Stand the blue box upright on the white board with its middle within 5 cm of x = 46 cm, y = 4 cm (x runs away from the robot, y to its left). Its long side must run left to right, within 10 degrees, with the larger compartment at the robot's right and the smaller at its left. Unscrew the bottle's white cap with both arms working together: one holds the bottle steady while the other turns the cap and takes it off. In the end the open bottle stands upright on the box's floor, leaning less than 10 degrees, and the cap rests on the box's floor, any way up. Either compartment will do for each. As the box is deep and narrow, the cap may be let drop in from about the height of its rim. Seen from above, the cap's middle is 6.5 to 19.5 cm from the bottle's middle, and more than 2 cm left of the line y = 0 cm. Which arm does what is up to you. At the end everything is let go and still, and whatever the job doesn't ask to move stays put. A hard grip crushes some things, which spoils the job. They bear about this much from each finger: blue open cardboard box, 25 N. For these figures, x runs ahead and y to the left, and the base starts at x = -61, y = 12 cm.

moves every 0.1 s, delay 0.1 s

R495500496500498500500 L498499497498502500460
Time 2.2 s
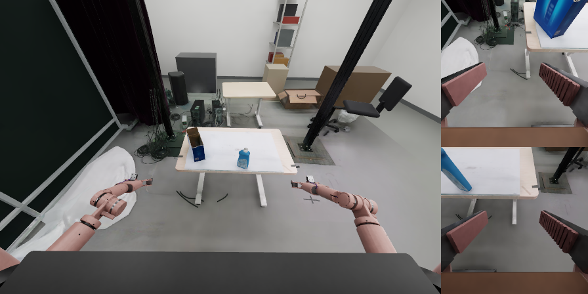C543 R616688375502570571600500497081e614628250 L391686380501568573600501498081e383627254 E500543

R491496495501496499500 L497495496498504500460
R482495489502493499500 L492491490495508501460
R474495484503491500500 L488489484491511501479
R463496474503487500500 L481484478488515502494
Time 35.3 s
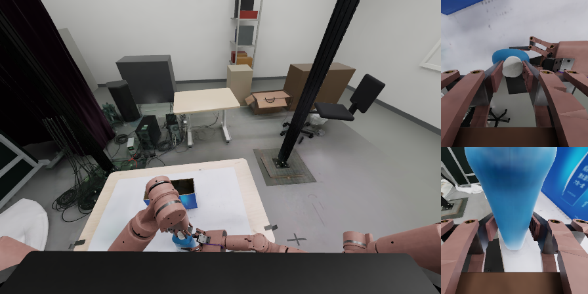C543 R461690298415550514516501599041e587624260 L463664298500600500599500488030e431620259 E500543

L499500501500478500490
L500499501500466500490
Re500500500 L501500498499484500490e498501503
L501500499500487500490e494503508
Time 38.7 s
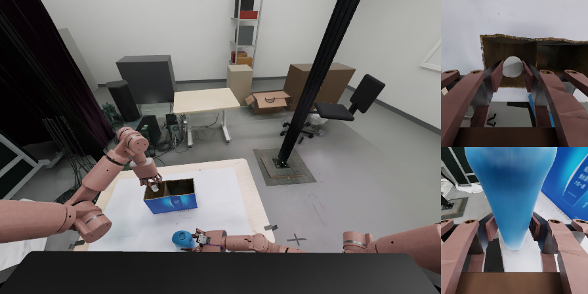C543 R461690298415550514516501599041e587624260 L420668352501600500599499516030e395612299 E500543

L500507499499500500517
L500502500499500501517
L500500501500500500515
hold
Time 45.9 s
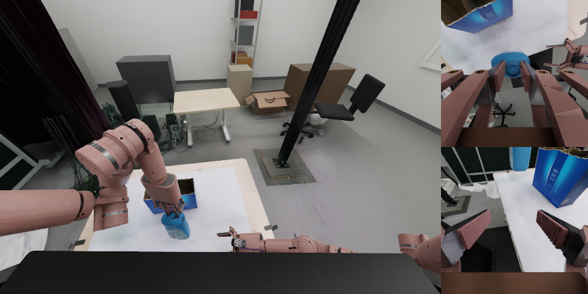C543 R494680293415550515517501599073e625623258 L460627306499600499598501481025e422594310 E500543

L486468552500489499490e471459531
L486484559501490500490e460463529
L484497564501491500490
L486501560500491500490
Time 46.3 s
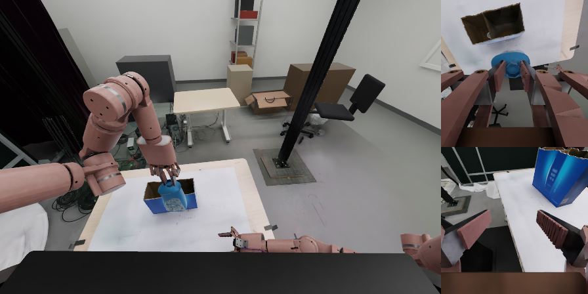C543 R495680293415550514517501599073e626623257 L455616329500600499600500494025e412578322 E500543

L486503557500492501490
L489502545501494500490e486480508
L491501535501495500490e492484505
L494500524500497500490
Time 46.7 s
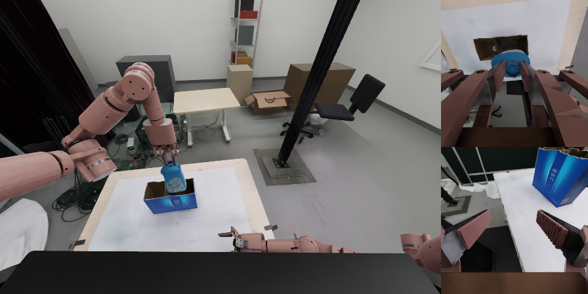C543 R495680293415550514517501599073e626623257 L450617351500600499600500504025e404570326 E500543

L497500514
L499500506
hold
hold
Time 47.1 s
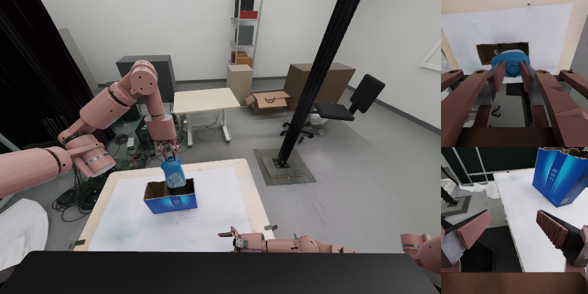C543 R495680293415550514517501599073e626623257 L449618356500600499600500506025e404567327 E500543

hold
L501505501
L502509501500499501490
L503520501
L504529502
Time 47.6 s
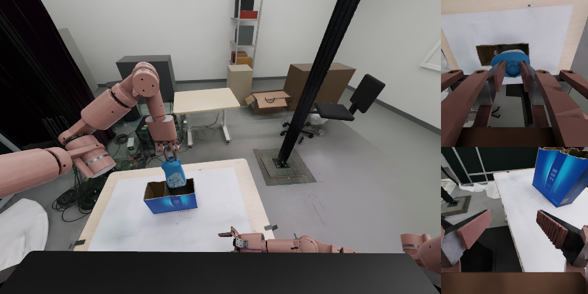C543 R495680293415550514517501599073e626623257 L449620357499600499600501507025e404569327 E500543

L502538500
L499545499e498533489
L498547498e498533488
L500547498
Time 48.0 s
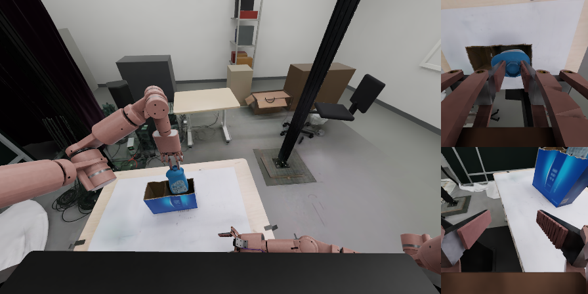C543 R495680293415550514517501599073e626623257 L450637358499600500600501508025e403579324 E500543

L500545498
L499543498
L499534498
L499524498
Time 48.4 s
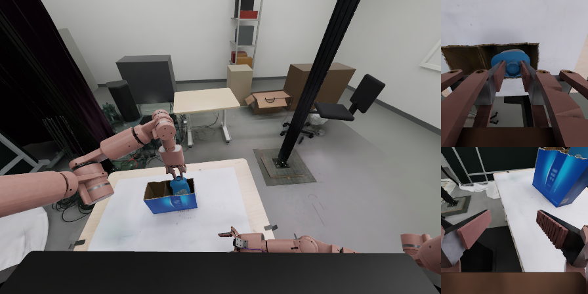C543 R495680293415550514517501599073e626623257 L450656357499600499600501508025e402588320 E500543

L499518499
L499514499
L500511500
L500510500
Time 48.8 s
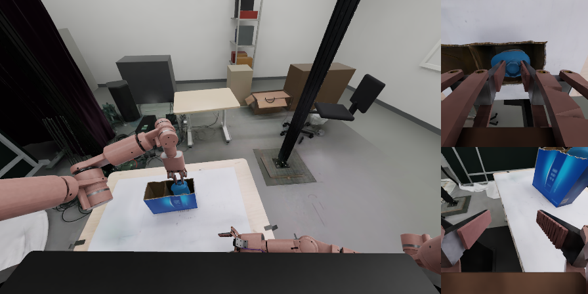C543 R495680293415550514517501599073e626623257 L450663357499600499600501508025e401591318 E500543

L500505499
hold
hold
hold
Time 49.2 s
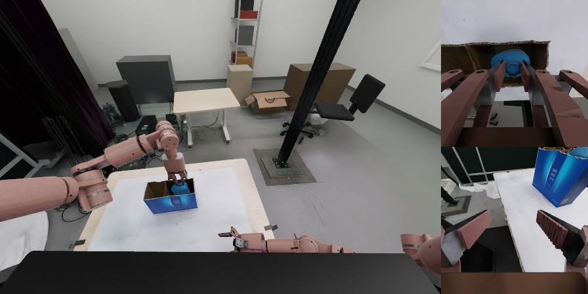C543 R495680293415550514517501599073e626623257 L450665357499600499600501508025e401592318 E500543

hold
L500501500500500500531
L500500500500500500531
L500500500500500500527
L500500500500500500509
hold
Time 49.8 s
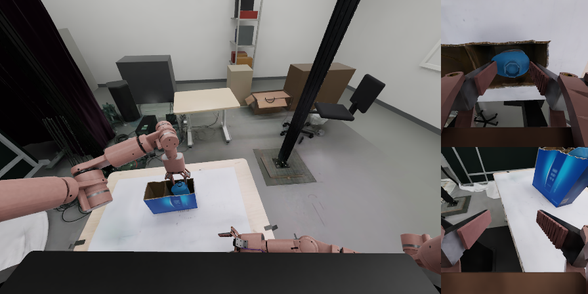C543 R495680293415550514517501599073e626623257 L450665357499600499600501508054e401592318 E500543

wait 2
L500496500
L500491500
L500480500
L500470500
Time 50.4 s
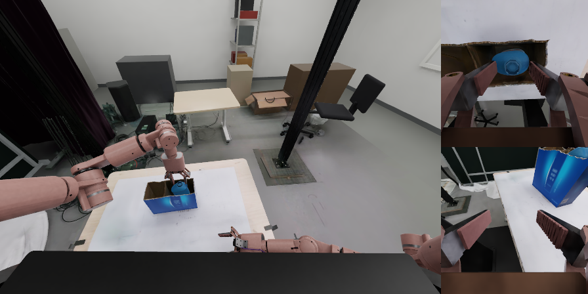C543 R495680293415550514517501599073e626623257 L450662357499600499600501507054e401591318 E500543

L495461498501500499500
L491456496
L488463495
L487470494
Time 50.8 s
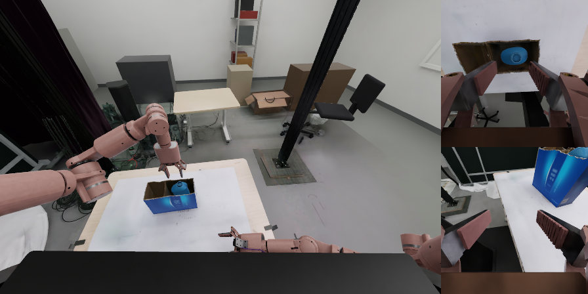C543 R495680293415550514517501599073e626623257 L447646355500600500600500507054e400587321 E500543

L489480495
L494489498
L497496499
hold
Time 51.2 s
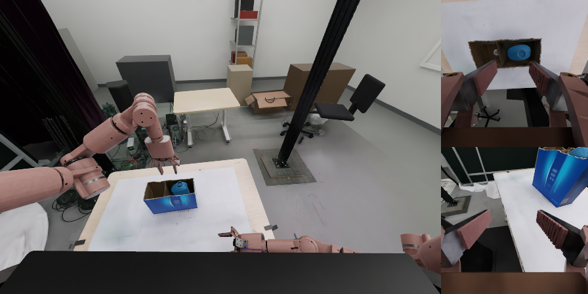C543 R495680293415550514517501599073e626623257 L443638353500600500600500507054e397585322 E500543

hold
hold
hold
hold
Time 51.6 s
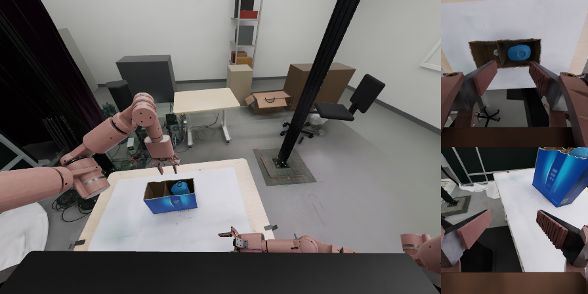C543 R495680293415550514517501599073e626623257 L443638353500600500600500507054e397585322 E500543

hold
hold
hold
hold
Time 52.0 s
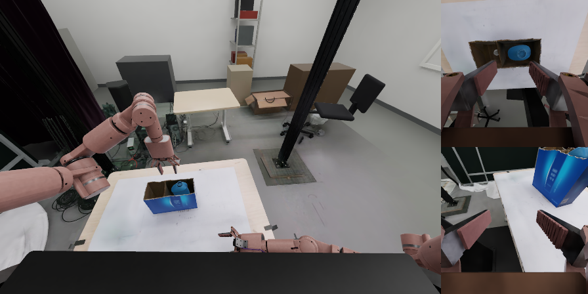C543 R495680293415550514517501599073e626623257 L443638353500600500600500507054e397585322 E500543

hold
hold
hold
hold
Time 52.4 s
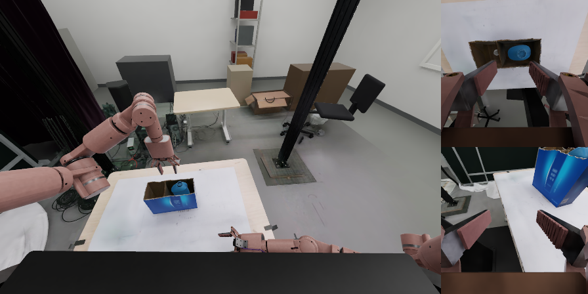C543 R495680293415550514517501599073e626623257 L443638353500600500600500507054e397585322 E500543

done
